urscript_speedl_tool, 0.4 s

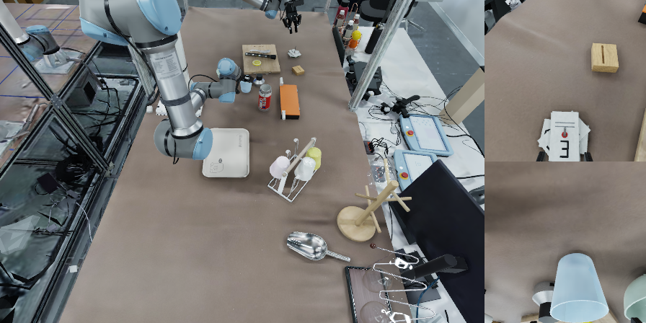R 7 881 1200, 26 71 66, -93 0 36, 87. L 351 857 1689, 22 85 -48, -90 -1 -43, 40. Camera 1000, 0 81 58, 100 0 0

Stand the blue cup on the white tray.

speedl(in_tool([0.001, 0.001, 0.180, 0.00, 0.00, 0.00]), a=5) # right
rq_move(0) # right
speedl(in_tool([0.000, 0.000, 0.000, 0.00, 0.00, 0.00]), a=5) # left
rq_move(138) # left
